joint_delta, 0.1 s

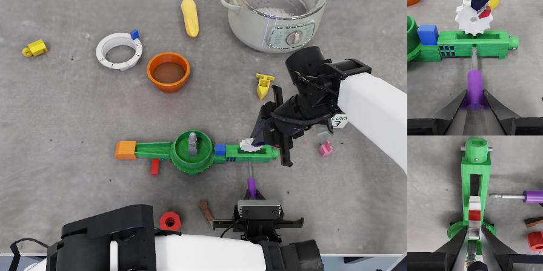R joints 19 102 76 -52 -28 110, 322 -106 89, -1 49 -87, -100 -3 0, 12. L joints -82 129 84 -30 -62 -74, 221 -105 34, 87 3 -49, 4 -100 0, 16. Camera 4 -1 706, 46 0 -89, 3 -100 2

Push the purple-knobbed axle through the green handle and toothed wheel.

R500503492511500498488 L500500500500500500484
